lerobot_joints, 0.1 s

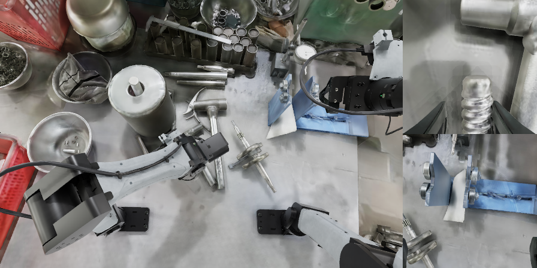R joints -12 76 97 -84 -7 -11, 274 -303 306, 46 2 -89, 1 -100 -2, 98. L joints -57 99 55 -48 -15 -95, 182 62 21, 20 17 -97, 61 -79 -2, 37. Camera 53 -2 730, 30 2 -95, 2 -100 -1
{"right_j1.pos": -12.4, "right_j2.pos": 76.5, "right_j3.pos": 97.1, "right_j4.pos": -83.8, "right_j5.pos": -7.0, "right_j6.pos": -10.8, "right_grip.pos": 100, "left_j1.pos": -57.1, "left_j2.pos": 98.7, "left_j3.pos": 54.8, "left_j4.pos": -48.3, "left_j5.pos": -14.9, "left_j6.pos": -95.2, "left_grip.pos": 38}

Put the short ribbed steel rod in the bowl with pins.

{"right_j1.pos": -12.4, "right_j2.pos": 76.5, "right_j3.pos": 97.1, "right_j4.pos": -83.8, "right_j5.pos": -7.0, "right_j6.pos": -10.8, "right_grip.pos": 100, "left_j1.pos": -57.1, "left_j2.pos": 98.7, "left_j3.pos": 54.8, "left_j4.pos": -48.1, "left_j5.pos": -14.9, "left_j6.pos": -95.1, "left_grip.pos": 32}
